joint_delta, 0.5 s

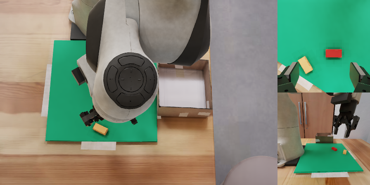R joints -22 -24 39 -170 13 136 104, 260 34 98, -20 -15 -97, -56 83 -1, 64. Camera 517 98 896, -34 -1 -94, -3 100 0

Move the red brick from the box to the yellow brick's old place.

R468510480572465432487521
